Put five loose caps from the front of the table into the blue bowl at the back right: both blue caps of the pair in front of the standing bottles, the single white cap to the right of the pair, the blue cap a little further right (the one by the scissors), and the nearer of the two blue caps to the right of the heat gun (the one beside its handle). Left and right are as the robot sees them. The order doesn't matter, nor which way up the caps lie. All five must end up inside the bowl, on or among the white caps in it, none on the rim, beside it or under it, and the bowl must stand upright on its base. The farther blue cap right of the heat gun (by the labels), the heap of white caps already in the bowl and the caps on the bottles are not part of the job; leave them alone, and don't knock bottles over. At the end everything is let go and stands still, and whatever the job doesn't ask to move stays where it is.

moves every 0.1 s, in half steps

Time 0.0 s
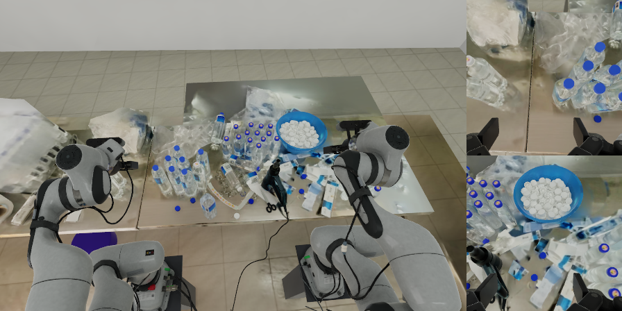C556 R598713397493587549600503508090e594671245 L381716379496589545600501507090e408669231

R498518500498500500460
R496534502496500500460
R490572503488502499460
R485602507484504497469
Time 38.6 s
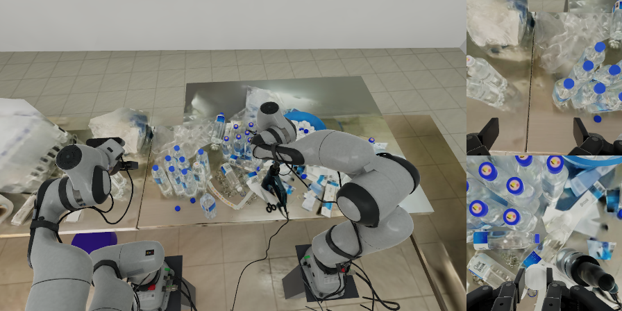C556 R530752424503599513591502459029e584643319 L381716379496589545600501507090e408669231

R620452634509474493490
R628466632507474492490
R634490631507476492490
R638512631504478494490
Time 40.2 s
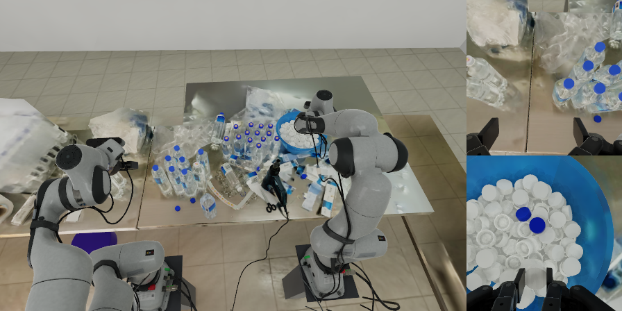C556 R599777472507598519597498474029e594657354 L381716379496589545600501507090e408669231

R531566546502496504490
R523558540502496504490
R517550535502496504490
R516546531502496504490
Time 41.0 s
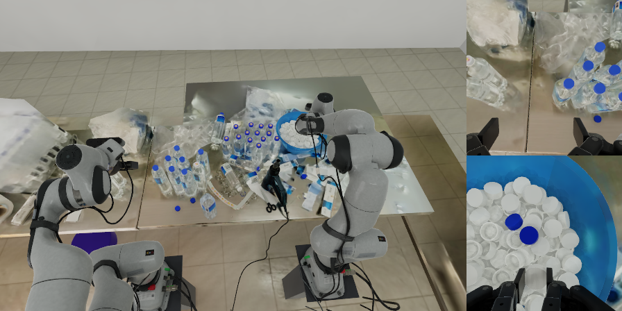C556 R602783476507598519597498474029e595661360 L381716379496589545600501507090e408669231

R508528521
R506528521
R507528519
R505520514
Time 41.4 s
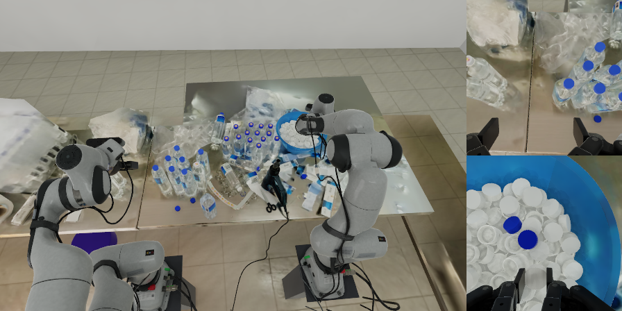C556 R603786477506598520597499475029e595663361 L381716379496589545600501507090e408669231

R501510510
R498500504
R494494500
R494492496
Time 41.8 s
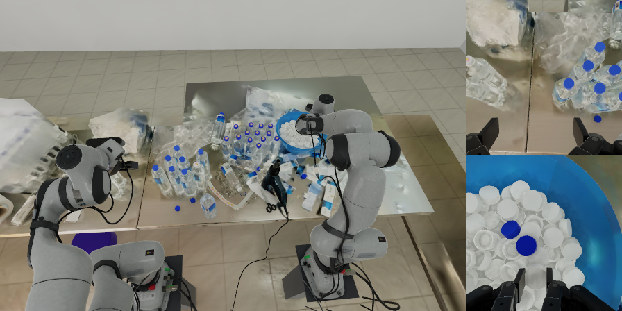C556 R603787479506598520597500476029e596664363 L381716379496589545600501507090e408669231

R496494494
R499494492
R501494492
R501494492
R501494492
R501494492
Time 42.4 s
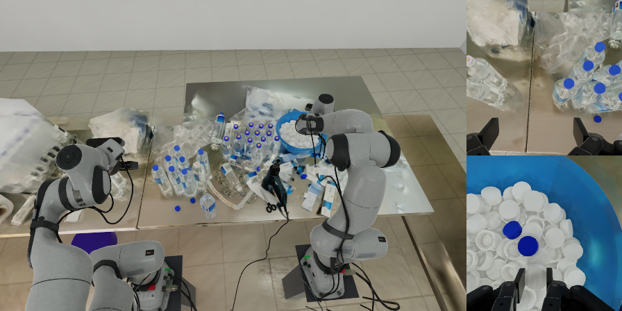C556 R603787479505598521597500476029e596664363 L381716379496589545600501507090e408669231

R499496492
R499498490
R499500490
R501502490
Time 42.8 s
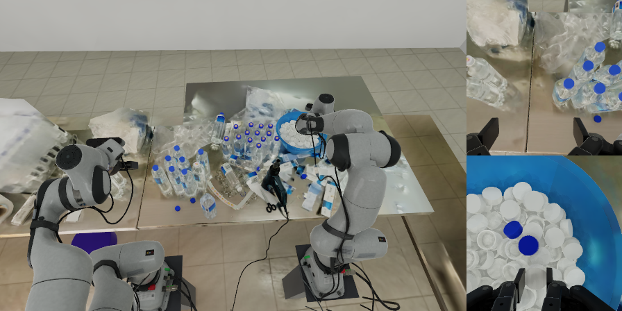C556 R603787479505598521597500476029e596664362 L381716379496589545600501507090e408669231

R501502492
R500500496
hold
hold
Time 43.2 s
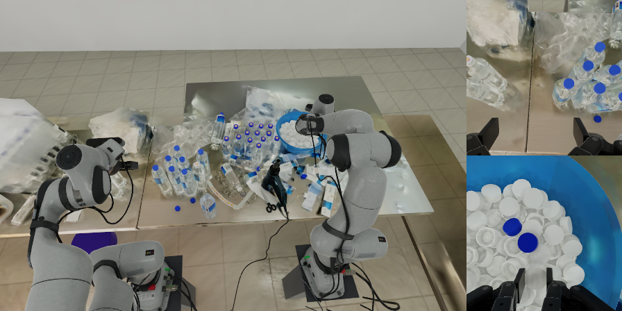C556 R603787478505598520597500476029e596664362 L381716379496589545600501507090e408669231

hold
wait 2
R500500502500500500521
R500500502500500500521
R500498502500500500521
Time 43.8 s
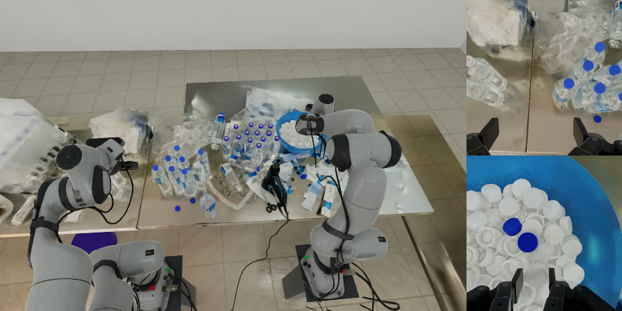C556 R603787478505598520597500476041e596663362 L381716379496589545600501507090e408669231

R500496502500500500515
R494484498
R488472493
R471444484
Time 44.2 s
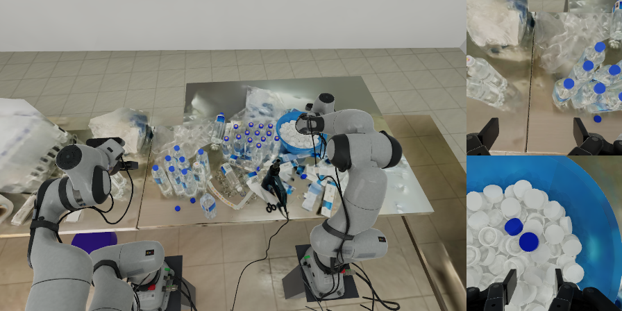C556 R602784478505598520597500476050e595662361 L381716379496589545600501507090e408669231

R454422472
R423400456
R398386442
R375388426
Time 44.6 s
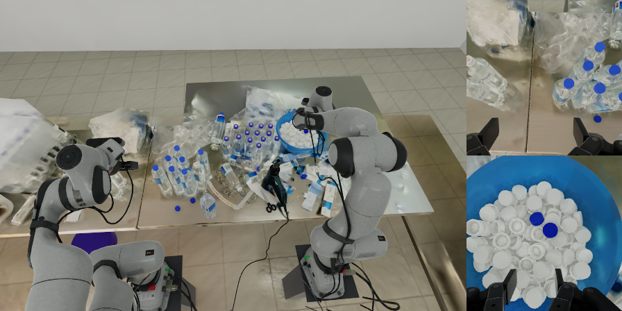C556 R591770474504598520597501477050e593656352 L381716379496589545600501507090e408669231

R368394418
R366408412
R372418410504502496500
R374428410506502494500
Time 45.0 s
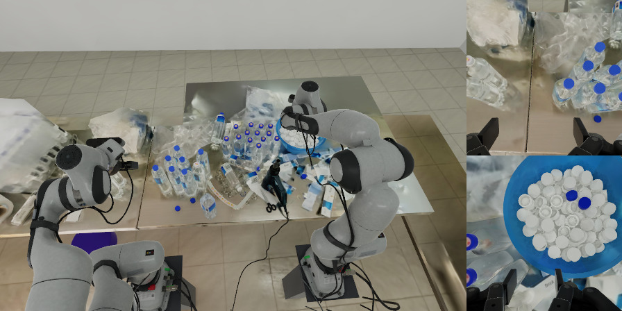C556 R568755461502598520597502478050e588649338 L381716379496589545600501507090e408669231

R376436410507502492500
R375442408507502492500
R373446408507502492500
R373450408509502493500
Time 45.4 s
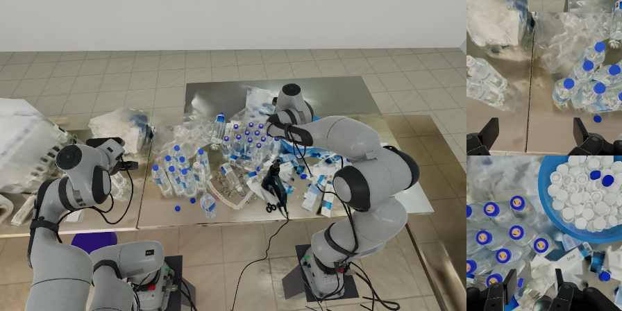C556 R546746447503598521598502478050e586645326 L381716379496589545600501507090e408669231

R372454410508502495500
R370460410508502495500
R370464412508502495500
R370470414510502495500
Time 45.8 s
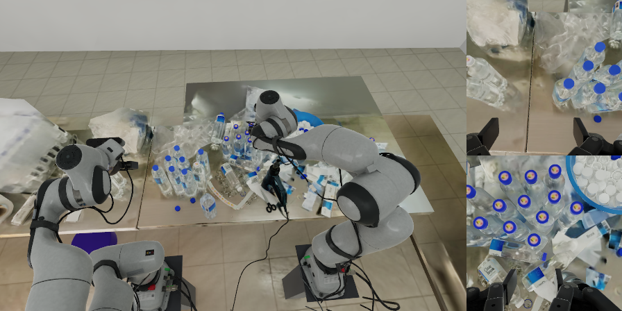C556 R524740431503597522598501479050e584643318 L381716379496589545600501507090e408669231

R368474414510502495500
R366480416510502495500
R364484417510502495500
R360488421510502497500
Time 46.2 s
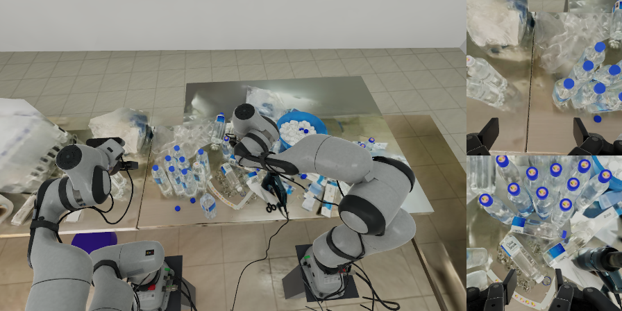C556 R503739414505597525598500480050e582643314 L381716379496589545600501507090e408669231

R353492425510502499500
R347504430510502499500
R339516434508502499500
R332532437
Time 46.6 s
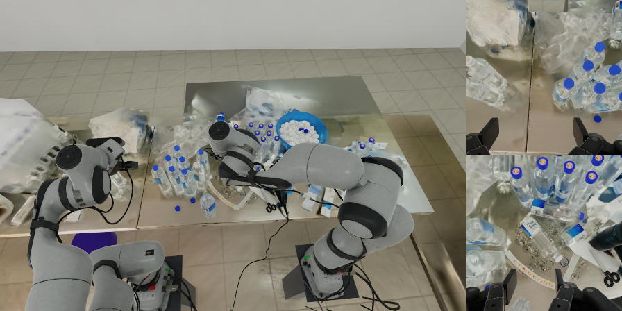C556 R484738398506595529598500481050e577644315 L381716379496589545600501507090e408669231

R328544441504500500500
R326558445
R326568447504502500500
R325582449
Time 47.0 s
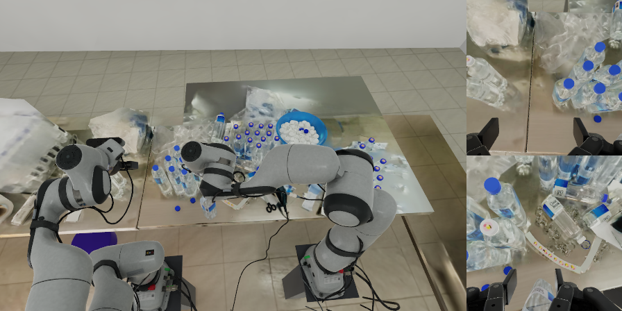C556 R462745384506595531599499483050e567649324 L381716379496589545600501507090e408669231

R327592449504504502500
R331608455
R336620461504502502500
R348634472
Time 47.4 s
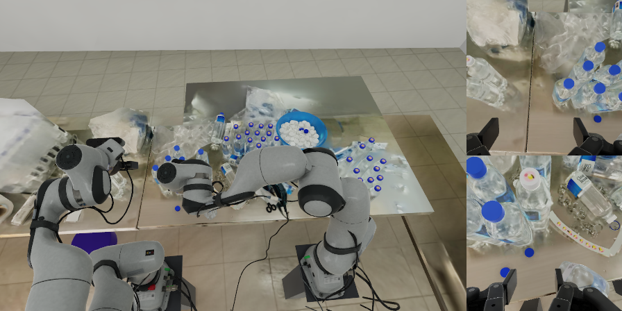C556 R442759373506595531599499484050e551659333 L381716379496589545600501507090e408669231

R357646479506504500500
R374648490506506500500
R388648497506506500500
R407634505506504500500
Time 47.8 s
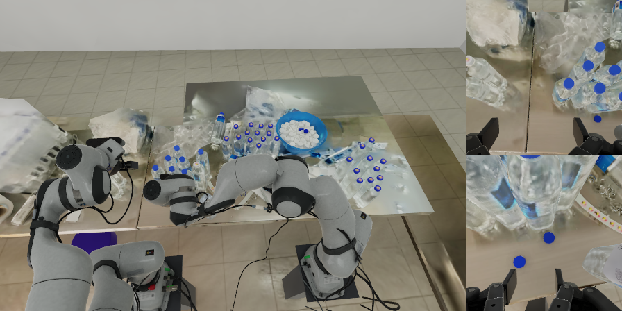C556 R427778368507595531599498484050e536673337 L381716379496589545600501507090e408669231

R423620512506504502500
R439598515508504503500
R447582516508504505500
R455564517510504505500
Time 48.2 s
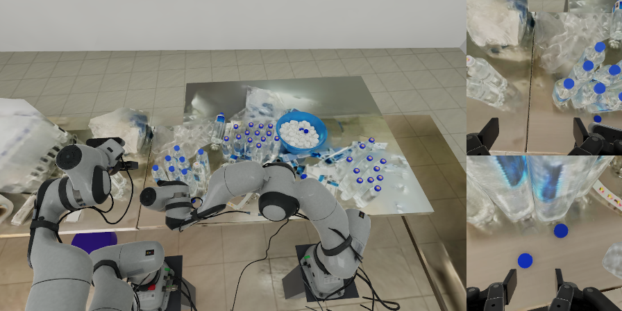C556 R422791368508595530599497483050e528684338 L381716379496589545600501507090e408669231

R459556515510502507500
R463548513510502507500
R467544512510502507500
R471536512508502505500
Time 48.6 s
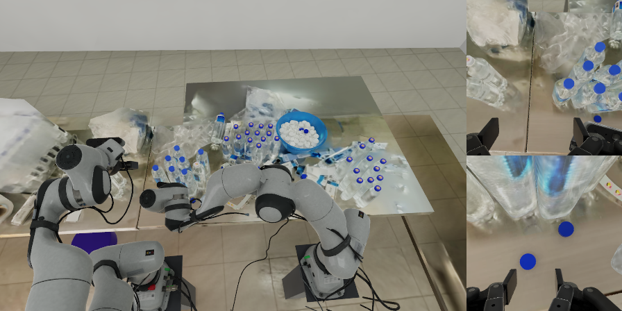C556 R420795368508595530598497483050e527687338 L381716379496589545600501507090e408669231

R471530512508502505500
R473526512508500505500
R475524510510500505500
R475524510510500505500
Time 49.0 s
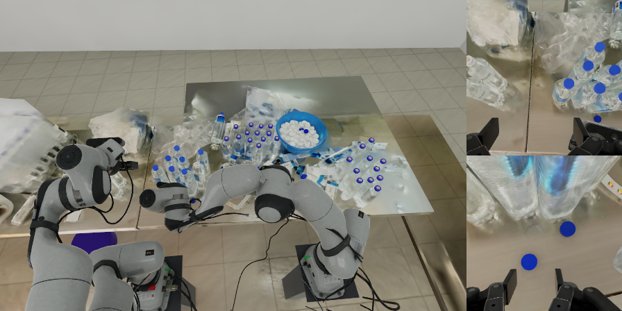C556 R420796369508595531598497483050e526688338 L381716379496589545600501507090e408669231

R475524510510500505500
R477524506506500504500
R484520505
R490510503
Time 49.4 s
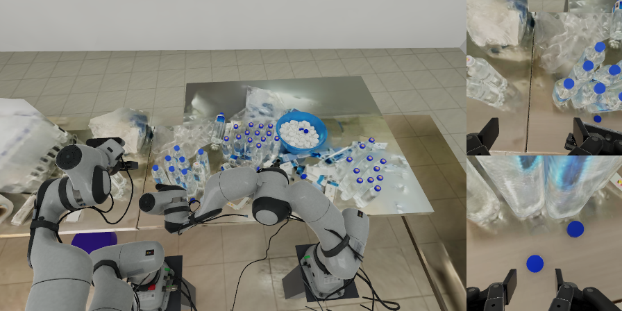C556 R417799369507594533599499483050e524691337 L381716379496589545600501507090e408669231

R496500506
R500494504
R502492500
R504494498
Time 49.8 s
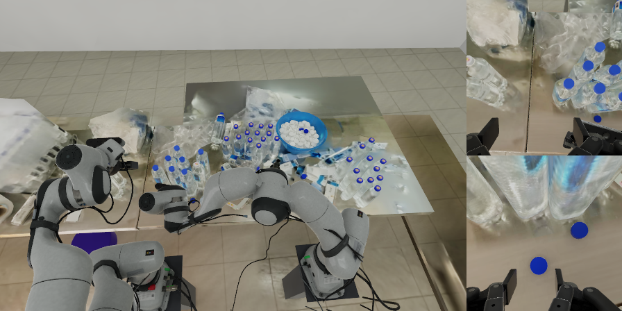C556 R416799370506594534598500482050e524692337 L381716379496589545600501507090e408669231

R506496496
R506498496
R506498496
R506498496
R506498496
R506498496
R506498496
R506498496
R506496496
R506496498
R504496498
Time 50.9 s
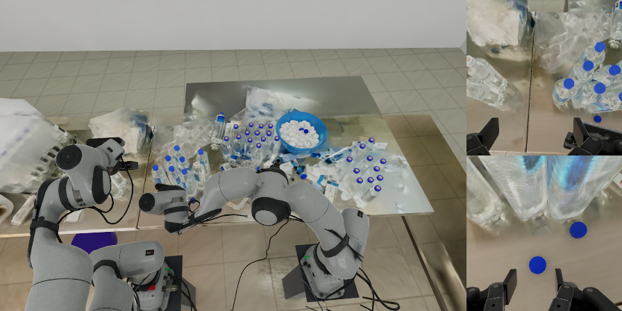C556 R417799370506594534599500483050e524692337 L381716379496589545600501507090e408669231

R504498500
hold
hold
hold
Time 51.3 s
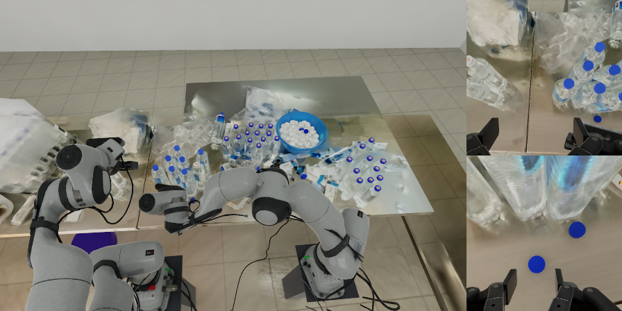C556 R417799370506594534599500483050e524691337 L381716379496589545600501507090e408669231

hold
R498516506
R495530508
R495544512
R491556513
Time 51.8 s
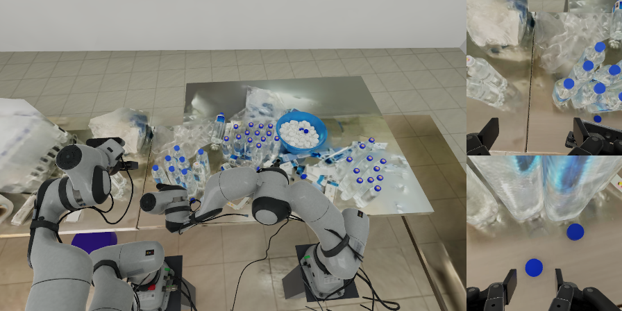C556 R418801371507594534598499483050e524692337 L381716379496589545600501507090e408669231

R489560515
R487558515
R485548513
R483538513
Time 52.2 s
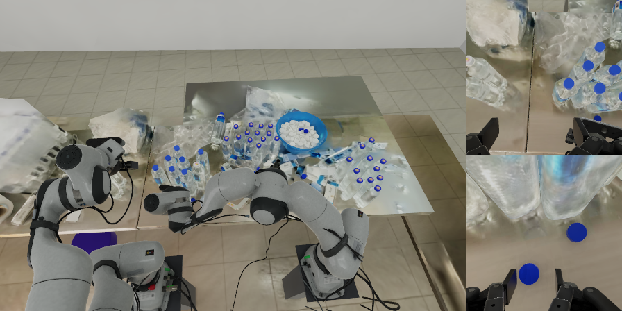C556 R419807372507594533598498483050e523694338 L381716379496589545600501507090e408669231

R481528511
R479522510
R477518508
R477516508
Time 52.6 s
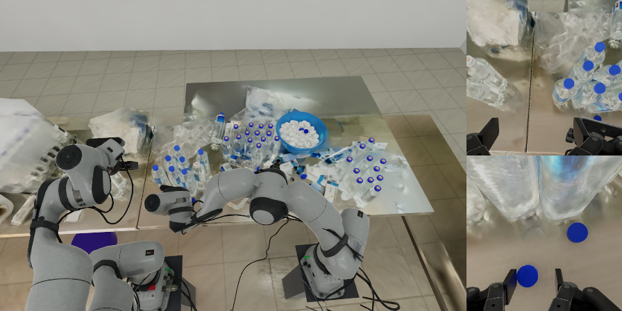C556 R420809372507594533598498483050e523695339 L381716379496589545600501507090e408669231

R477516508
R477516508
R477516508
R479514508
R481508507
R486502505
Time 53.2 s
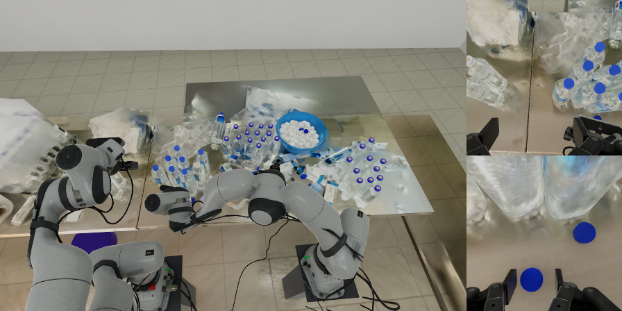C556 R418811374506594533598499482050e522698339 L381716379496589545600501507090e408669231

R490496501
R494492498
R500492498
R506494500
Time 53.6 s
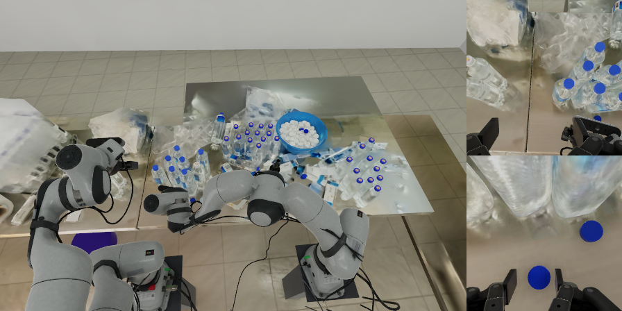C556 R416811373505594533598501483050e522699339 L381716379496589545600501507090e408669231

R508496503
R510498503
R508498503
R508496501
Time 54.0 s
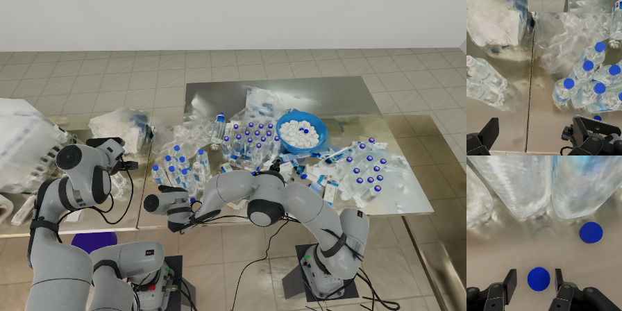C556 R416811374505594533598500482050e522699338 L381716379496589545600501507090e408669231

R506496498
R506496498
R504496498
R504496498
R504496498
R504496498
R504496498
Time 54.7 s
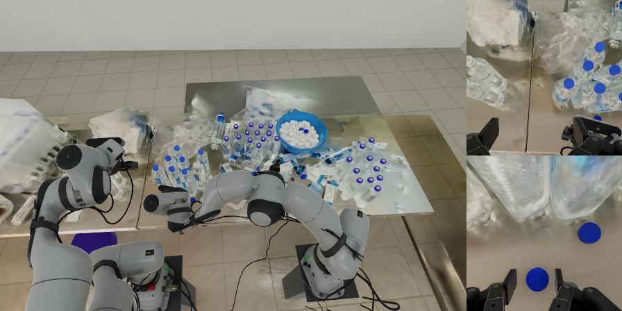C556 R416811374506594533598500482050e522699338 L381716379496589545600501507090e408669231

R504498498
R504498498
R504500498
hold
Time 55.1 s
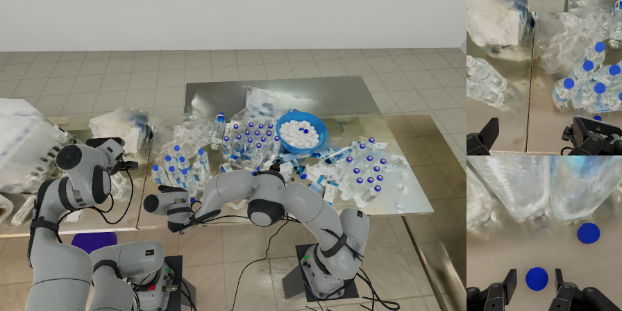C556 R417810374506594534599500483050e522699338 L381716379496589545600501507090e408669231

hold
hold
hold
hold
hold
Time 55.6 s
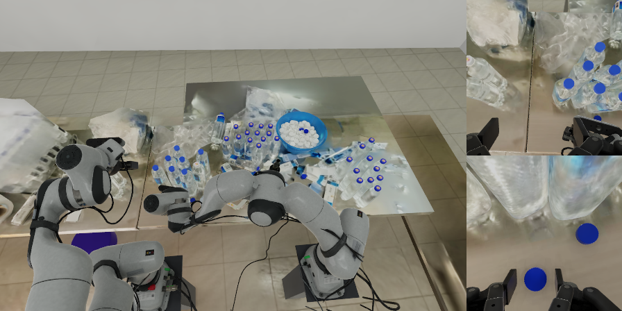C556 R417810374506594534599499483050e522698338 L381716379496589545600501507090e408669231

R498502498500502502460
R498502498500502502460
R498502498500502502460
R498500500500502502467
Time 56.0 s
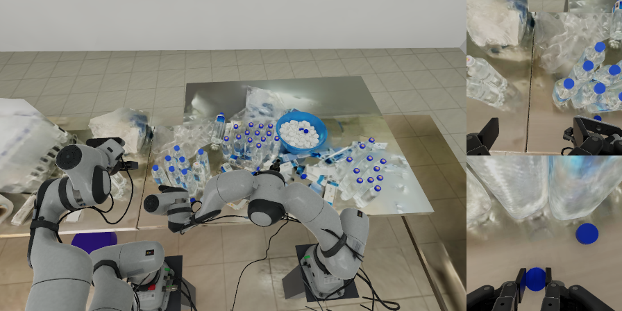C556 R417810374506594534599499483027e522698338 L381716379496589545600501507090e408669231

R498502500500502502474
R498502498500502502474
R498502498500502502474
hold
hold
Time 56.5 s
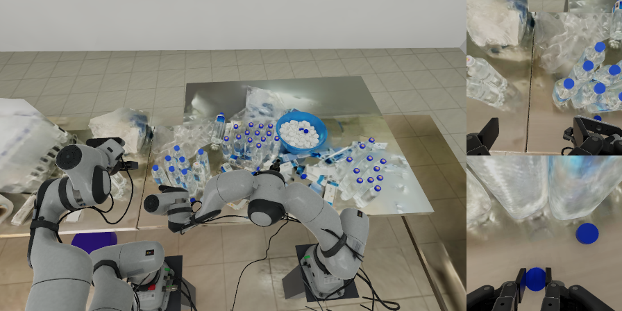C556 R417810374506594534598500482027e522698338 L381716379496589545600501507090e408669231

hold
hold
R502488496
R506474496
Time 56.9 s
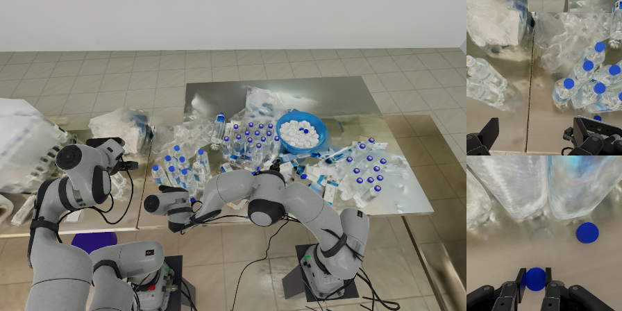C556 R417810373506594534598500482027e522697338 L381716379496589545600501507090e408669231

R515448493
R523424492
R537394493498498498490
R551372494
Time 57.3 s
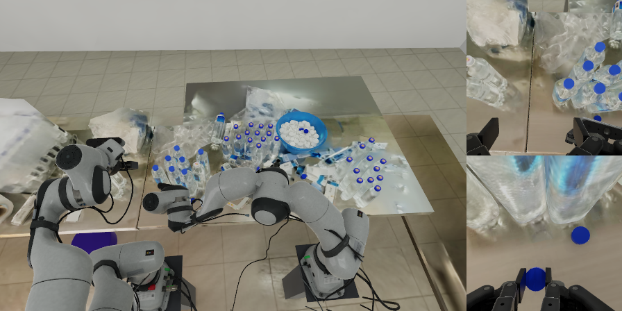C556 R418800373504594535598502482027e525690337 L381716379496589545600501507090e408669231

R570350499494498496490
R584338502492496495490
R598332509492494493490
R607334518492492493490
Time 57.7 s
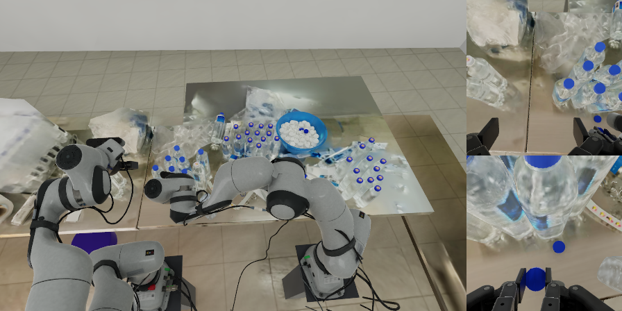C556 R426777375504594533598503481027e536673336 L381716379496589545600501507090e408669231

R616344527492492493490
R622354535492492493490
R629370546494492494490
R632380554494490496490
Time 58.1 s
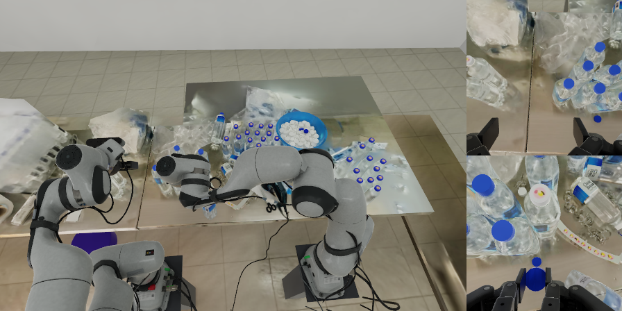C556 R443755383504595532598502482027e552658332 L381716379496589545600501507090e408669231

R638396563494490496490
R639406569494490498490
R641420575494490498490
R638432581494488500490
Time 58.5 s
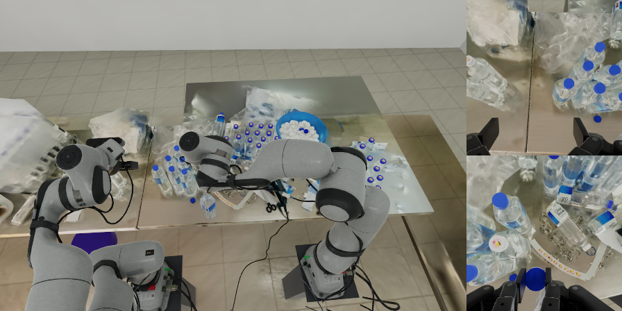C556 R465741395506595529598500482027e567649326 L381716379496589545600501507090e408669231

R636446589494488502490
R633458592494488502490
R633470596496488502490
R629478598496488502490
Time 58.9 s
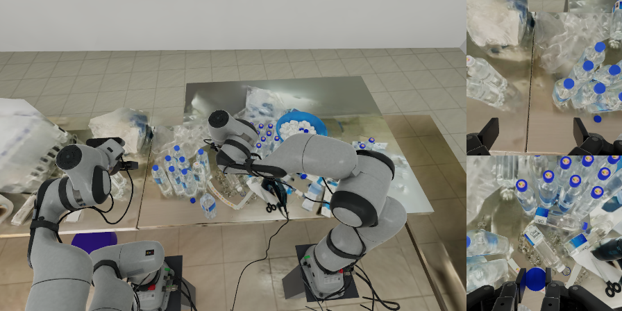C556 R488736411506596527599499483027e577645320 L381716379496589545600501507090e408669231

R627488598496488502490
R625494600496488502490
R623502602496486504490
R618508603496486504490
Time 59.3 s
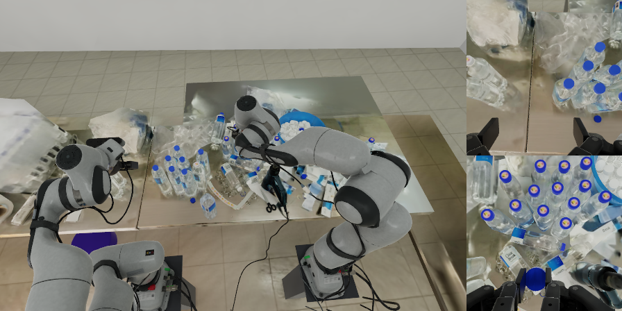C556 R511737427505597525599499485027e582644320 L381716379496589545600501507090e408669231

R618516605496486504490
R616522605496488502490
R610530609496488502490
R606540614496486502490
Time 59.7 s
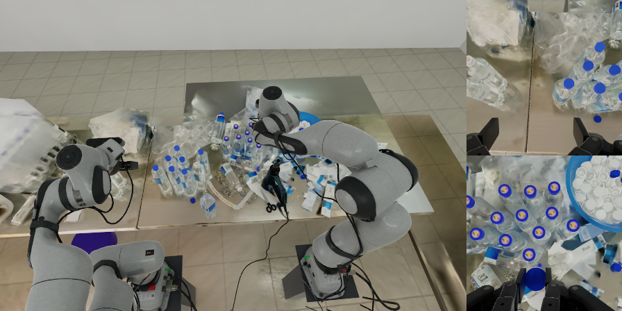C556 R533740441504597524599499486027e584644323 L381716379496589545600501507090e408669231

R601552620496486502490
R601560626496486502490
R598564630496488502490
R596566636496488502490
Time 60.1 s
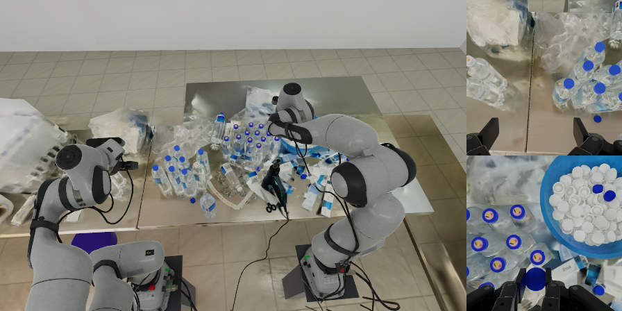C556 R554749455504597523599499487027e586647332 L381716379496589545600501507090e408669231

R594572638496488502490
R592580639496488502490
R586586635498488502490
R580592630498488502490
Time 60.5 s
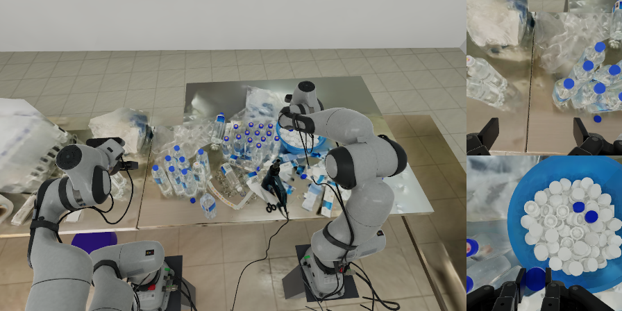C556 R572761470504598521599499487027e587652346 L381716379496589545600501507090e408669231

R567592621498488502490
R558592613500488502490
R542586602500488502490
R531582591500488502490
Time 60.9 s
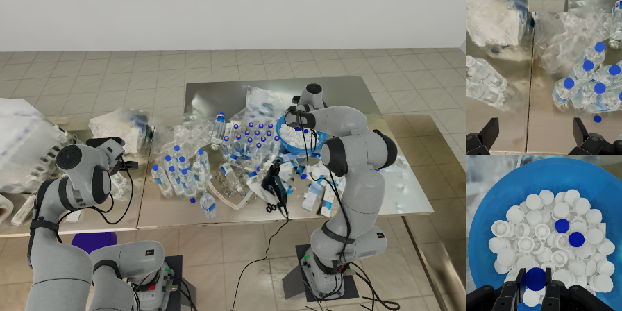C556 R585774481504598520599499488027e589660358 L381716379496589545600501507090e408669231

R516570577500488502490
R507560567500488502490
R498548558502490502490
R492540552502490504490
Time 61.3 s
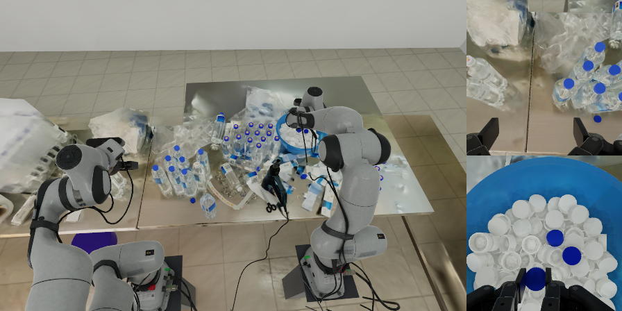C556 R589783486504598520599499488027e590666365 L381716379496589545600501507090e408669231

R489532545502490504490
R489528541500488502490
R487520537500488502490
R485514535500488502490
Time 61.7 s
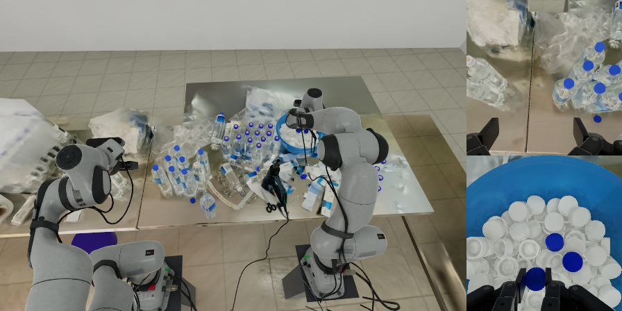C556 R590786487504598520599499488027e590668367 L381716379496589545600501507090e408669231

R485510533502490502490
R485508533502490502490
R486508531502490502490
R486510529500490502490
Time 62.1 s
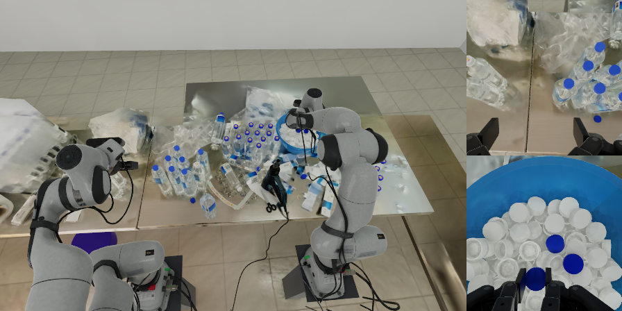C556 R589786488503598520599499489027e590669368 L381716379496589545600501507090e408669231

R486508529500492502490
R486502527500494502490
R489496519
R493492510
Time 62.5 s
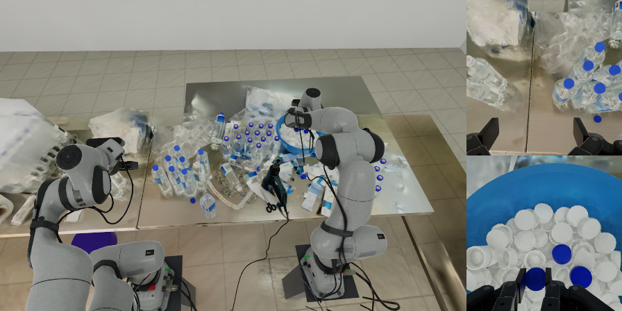C556 R588788491502598521600499492027e590672370 L381716379496589545600501507090e408669231

R498490500
R502490494
R503494492
R503496492
